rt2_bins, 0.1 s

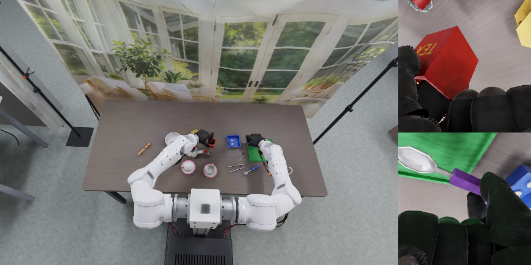R 540 -314 49, 1 66 -75, -99 8 6, 6, tips 19 -132 190, 17 -153 185, -3 -123 118, 10 -123 107, 24 -121 99. L 506 -35 113, -17 -54 -82, 98 -20 -7, 51, tips -35 107 201, -30 172 200, -28 122 116, -12 121 111, 6 120 103. Camera -155 36 1408, 49 -1 -87, 2 -100 2

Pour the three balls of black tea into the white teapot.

0 133 117 126 123 129 130 255 128 128 128 128 128 128 128 128 128 128 128 128 128 128 128 128 135 132 133 118 126 237 128 128 128 128 128 128 128 128 128 128 128 128 128 128 128
